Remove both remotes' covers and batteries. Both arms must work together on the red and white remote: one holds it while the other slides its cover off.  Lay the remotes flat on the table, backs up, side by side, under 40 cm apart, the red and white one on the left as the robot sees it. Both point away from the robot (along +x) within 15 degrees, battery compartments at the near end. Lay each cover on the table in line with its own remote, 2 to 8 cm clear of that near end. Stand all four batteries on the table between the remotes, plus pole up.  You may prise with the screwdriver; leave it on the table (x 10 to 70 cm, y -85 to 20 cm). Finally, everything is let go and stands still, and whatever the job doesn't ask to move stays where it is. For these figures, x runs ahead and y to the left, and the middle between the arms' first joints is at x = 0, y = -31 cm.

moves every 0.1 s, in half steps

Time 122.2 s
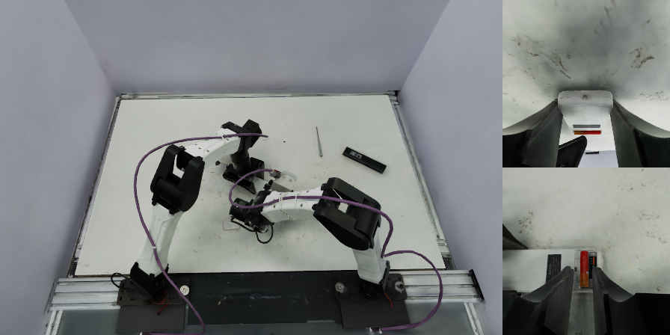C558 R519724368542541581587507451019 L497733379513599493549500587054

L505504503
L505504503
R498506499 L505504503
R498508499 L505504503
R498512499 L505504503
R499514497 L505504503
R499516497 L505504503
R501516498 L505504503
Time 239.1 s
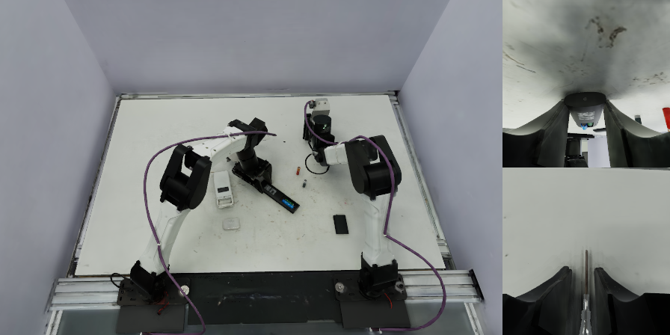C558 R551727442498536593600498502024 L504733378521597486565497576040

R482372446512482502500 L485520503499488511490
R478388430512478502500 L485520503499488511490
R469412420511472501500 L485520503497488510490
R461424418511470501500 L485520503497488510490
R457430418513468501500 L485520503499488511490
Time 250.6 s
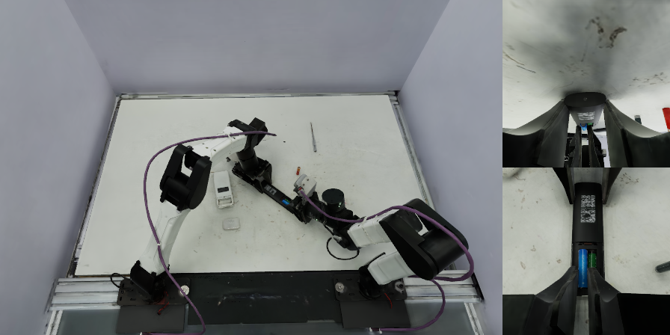C558 R524727360430540560565500576009 L504733378521597486565497576040

R503504499 L485520503499488511490
R503494499 L485520503499488511490
R503486499 L485520503499488511490
R503476499 L485520503499488511490
R502470501 L485520503498488512490
R501458503 L484520504498488512490
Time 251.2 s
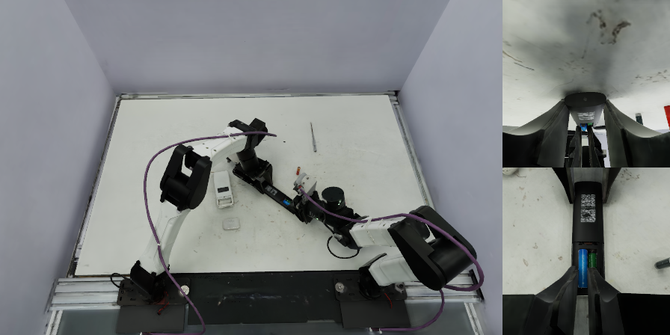C558 R524726359432544558565502576009 L505733377523596485565497576040

R499448506508500502500 L482520508501488514490
R495448509510500503500 L477520512501488514490
R493456512511500504500 L476520514503488515490
R487454523516498509500 L476520514503488515490
R482450527519498511500 L476520514503488515490
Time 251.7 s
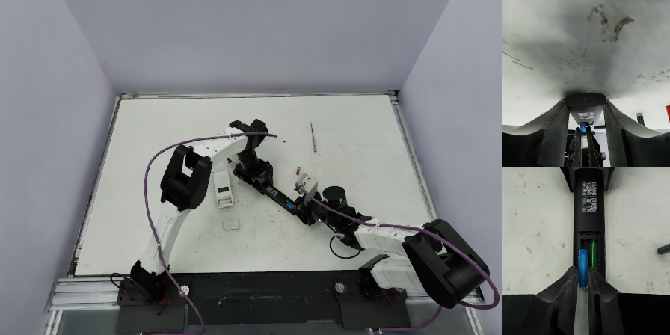C558 R527726357434550556566503575009 L505733377523596484565497576040

R479448529521498512500 L477520512501488514490
R479446529521496512500 L477520512501488514490
R479448529521496512500 L477520512501488514490
R480448528521498512500 L479518513501488514490
R482454524521498512500 L479518513501488514490
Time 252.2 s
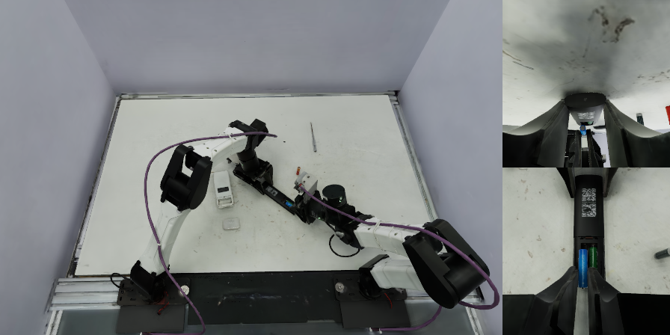C558 R526724358433548557566503575009 L505733377523596484565497576040

R485460522517498510500 L479520513501488514490
R487466518516498509500 L479518513501490514490
R490476513512498507500 L479520513501490514490
R495484509509500505500 L479520513504490514490
R498492503 L480518511504490514490
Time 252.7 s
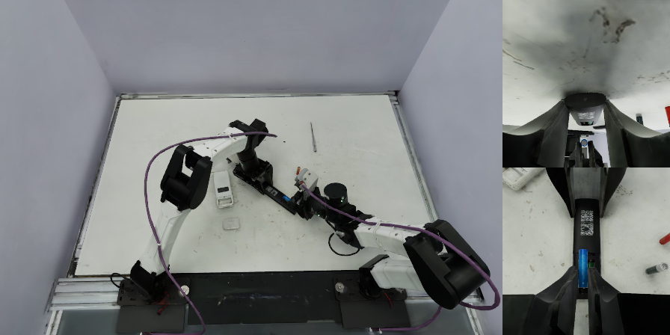C558 R524719360430540559565501576009 L505733377522596484565498576040

L479520513502490513490
R504506498 L479518513502490513490
R505508496 L480520511502490513490
R505508496 L480520511502490513490
R505510496 L480518511504490514490
R505508496 L480518511504490514490
R505508496 L480518511502490513490
R505510496 L480518511502490513490
R505508496 L480520511502490513490
R507484499492504498500 L483512509501492510490
R510458503488508498500 L490506506501496505490
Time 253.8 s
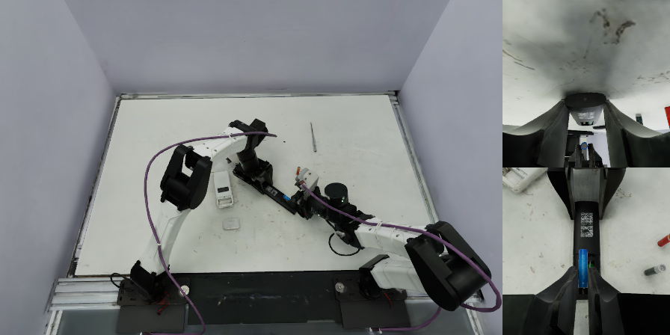C558 R524718360431540559565501576009 L505733377522596484564498576040

R514452512475518500500 L494502503501498503490
R516456525466528504500 L500496500500500500490
R525486526452536503500
R532514521442540501500
R531518518439542502500 L499496502500500500514
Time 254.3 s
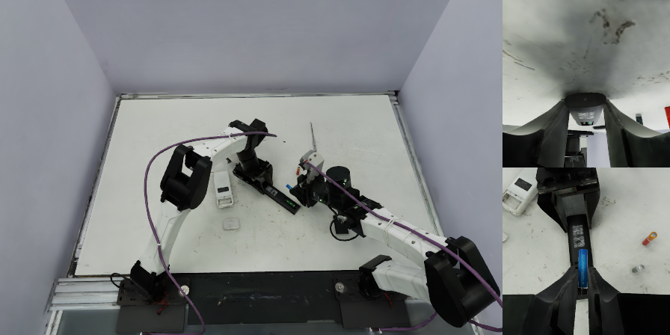C558 R526708365437547562574513565009 L505733377522596484565498576041

R529516521441542503500 L499494502500500500505
R528514520442542504500 L499494502500498500521
R528514520444542505500 L502490497498500499513
R529516519444544505500 L503490495498500499513
R529516519444544505500 L500492488
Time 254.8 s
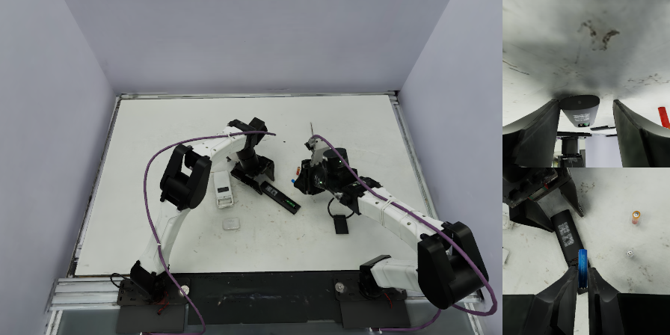C558 R530708370449563559586531541009 L505733379523596487564495577061

R527516518444544505500 L501492487
R527514518444542505500 L501492487
R527516518444542505500 L501474487
R526514515444542505500 L501456487
R525514512444542505500 L501436487
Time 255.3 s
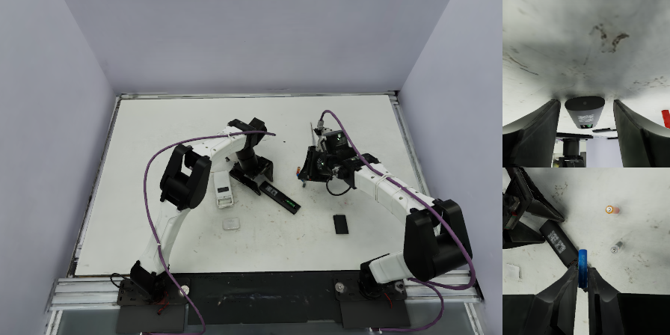C558 R534709376459577550590541510009 L503733378519597485564499577062

R525514509444542505500 L509418492
R525514509444544505500 L534416485500500491500
R526514508443542507500 L549422475501500489500
R524514507443542507500 L562436459500500491500
R522512506443542507500 L575438453501500489500
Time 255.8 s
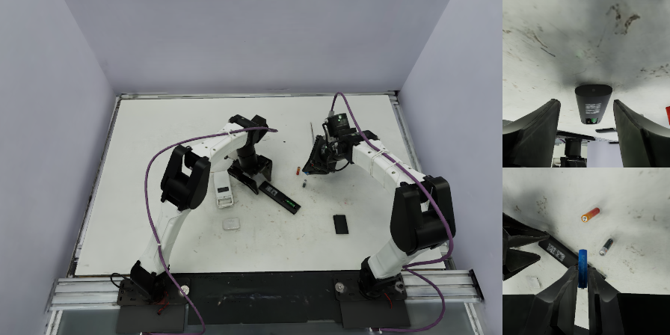C558 R539710382467587537588543478009 L502730377513598484565504576062

R520510502442542509500 L586438450502500488500
R518510501442540509500 L587438453503498486500
R517508498439540509500 L570452466502496485500
R518508496439542509500 L556464479502494485500
R517510494438542508500 L545464489503494483500
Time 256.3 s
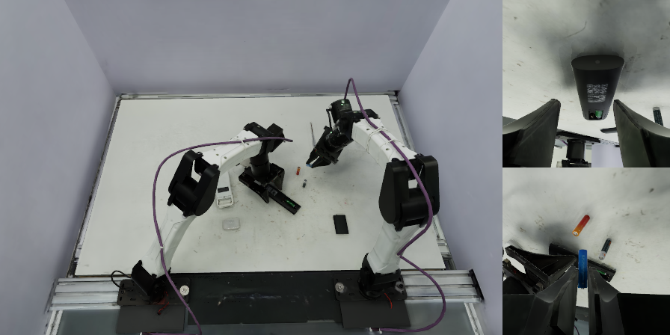C558 R543710388470593521577537449009 L510730370510598484566505575062

R518512492438542508500 L540464495503494483500
R517516491438542508500 L538462494501496482500
R517520491438542508500 L537460491501496482500
R516522488436542507500 L535460490499498481500
R515522490435542509500 L535460490499498481500
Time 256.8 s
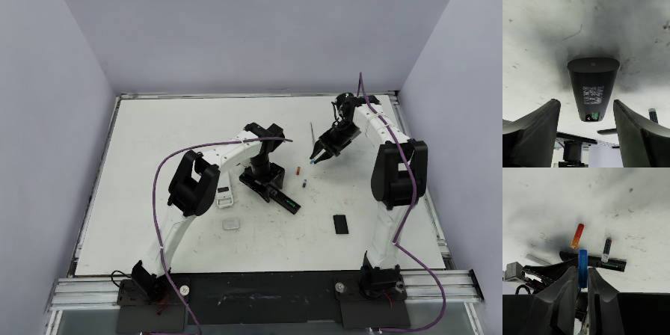C558 R547713393468595503562523425009 L511730370511598486565504576062

R515522490435542509500 L533460491500498484500
R513520489435542509500 L528462491499498486500
R506512481448532507500 L522464494501498489500
R500504472459522504500 L515470497503500490500
R496514466469514503500 L509480500503502495500
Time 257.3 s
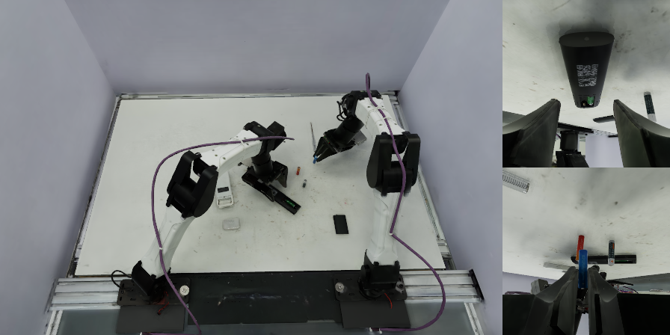C558 R550717396464593489547508412009 L514725369517597486564500577062

R493528471475510504500 L502494501
R495530476479508504500 L497506501
R494544474477506503500 L497510501
R497548473478506502500 L496510502
R497552473478506502500 L497510501
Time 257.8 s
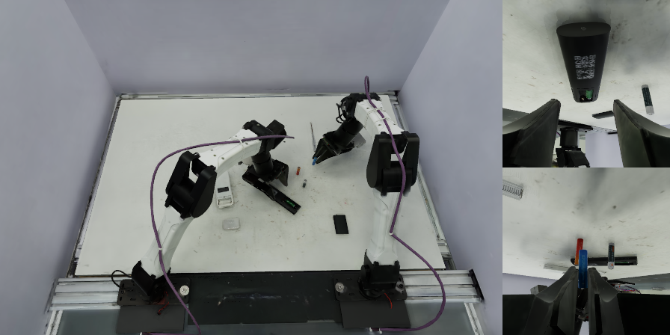C558 R550720396464592488546507411009 L515724369518597486564499577062

R497550473478506502500 L497508501
R498544476480506503500 L497508501
R497542477480506503500 L497508501
R496536475480506503500 L499508502
R497536473478506502500 L499508502
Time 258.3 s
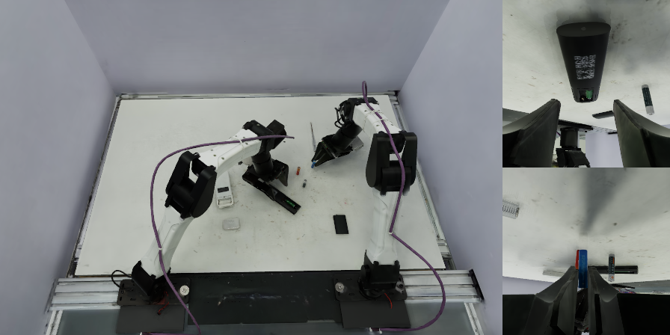C558 R550724396464593489546507411009 L515724369518597486564499577062

R498536471478506502500 L499508502
R498532471478506502500 L498508499
R498530471478506502500 L498510496
R498526471478506502500 L498506499
R499524469478506502500 L498504499
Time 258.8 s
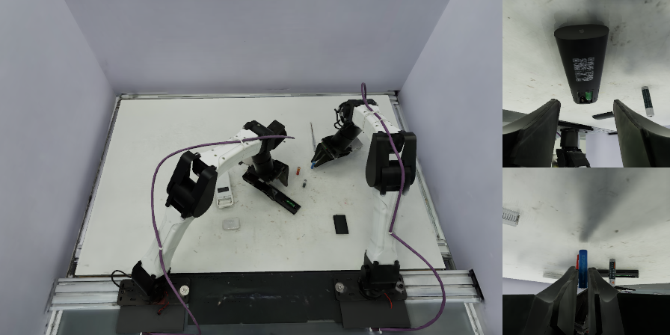C558 R550726396464593490546508412009 L515725370518597486564499577062

R497522469476506502500
R498522467476506502500
R498518471478506502500
R498508476484504500500
R501502482489502499500
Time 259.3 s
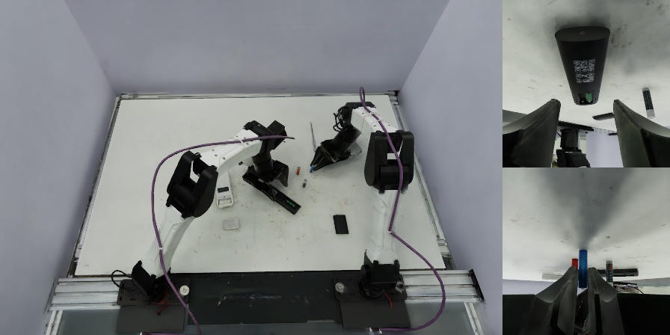C558 R549728394462591483544502410009 L515725369518597486564500577062

R501502489494500499500
R503502495
hold
hold
hold
hold
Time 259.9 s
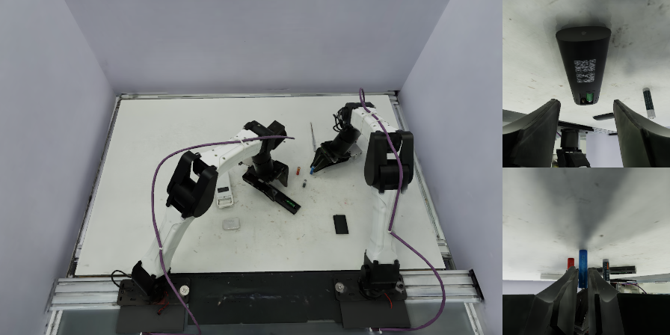C558 R549728392462591481543499410009 L515725369518597486564500577062

R502500501503500499516 L500508500
R502500501503500499516 L500518500
R502470501503500499513 L500528500
R501438505 L500536500
R501434507 L499536497
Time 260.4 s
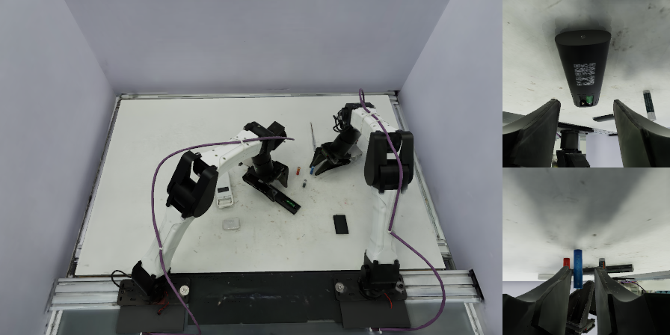C558 R549727391462590479543497410024 L515727369518597486564500576062

R498410508513494498500 L499540497
R496396502518486496500 L499544497
R492402493529476493500 L498540499
R486408488540464490500 L498534499
R478422483548456488500 L498524499
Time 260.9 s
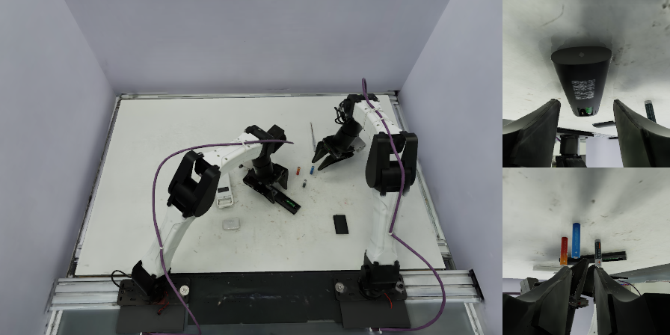C558 R550718390467593482550500413024 L515730370518597486564500576062

R475440479551452487500 L498520496
R477458484551450487500 L498518496
R482468492553450488500 L498514496
R483470497554450489500 L498508499
R483470502557450489500 L500506500
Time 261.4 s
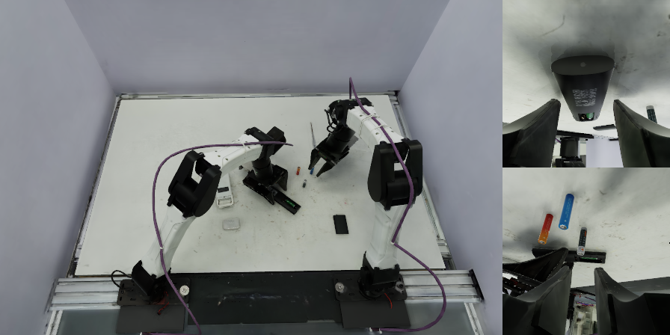C558 R546715382477597492572511431024 L515732369518597486564500576062

R480468503559450490500
R480466507561450491500
R480468507561450491500
R479468509561450491500
R478468510561450491500
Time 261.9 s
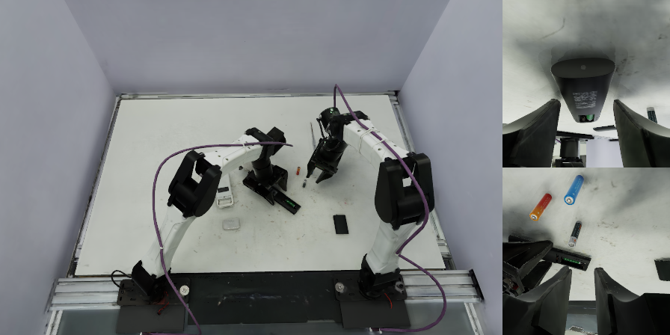C558 R544715376483598508588519456024 L515733369518597485564500576062

R477468512561450491500
R475466516561450491500
R475466516562452489500
R474466517562452492500
R474466517562452492500
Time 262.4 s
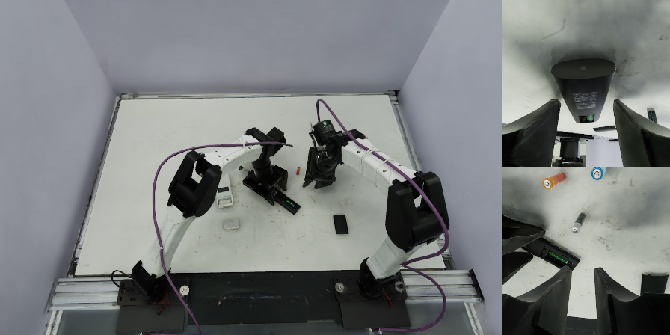C558 R541715371485596525597519487024 L515733369518597485564500576062

R473462519562452492500
R470460520562452492500
R468458521562450492500
R466458520562452492500
R466458520561452493500
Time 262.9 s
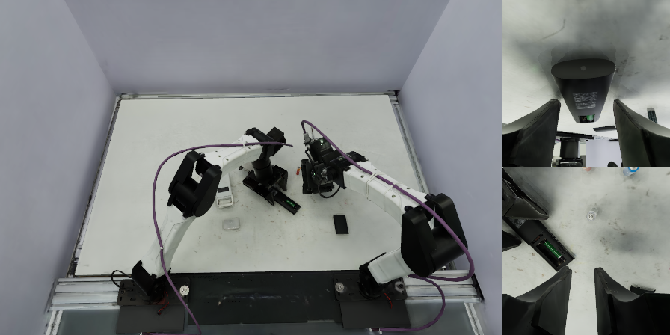C558 R539716366482589542598511518024 L515733369518597485564500576062

R466456520563452494500
R464456519563452494500
R463452520563452494500
R459452520563452494500
R459454520562454496500
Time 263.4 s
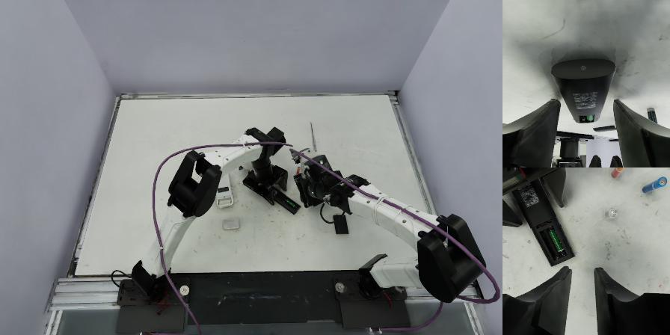C558 R536717362474580554589497546024 L515733369517597485564500576062

R458458517562454496500
R456460516561454498500
R454458515561454498495
R452456516563454499495
R450454515562452501490
